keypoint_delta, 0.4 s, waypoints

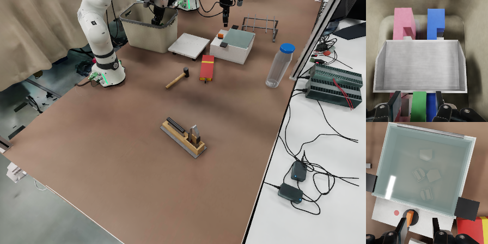R 246 634 1213, 15 98 10, -20 14 -97, 38. L -214 733 1368, -31 94 13, 39 1 92, 50. Camera 851, -3 81 59, 100 3 0

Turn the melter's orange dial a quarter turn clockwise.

R505548563477512476446496476 L506444495498500498501501507
